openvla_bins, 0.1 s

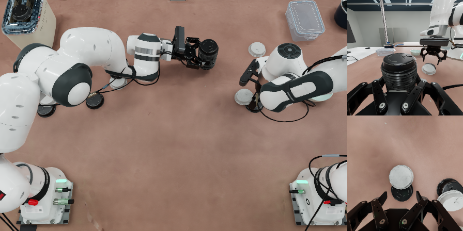R 357 -69 1091, 1 36 93, 57 -77 29, 89. L 156 -268 1101, 98 7 20, 1 93 -36, 84. Camera 1034, -1 -36 -93

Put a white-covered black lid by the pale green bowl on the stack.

128 128 128 128 128 128 255 128 128 128 128 128 128 209
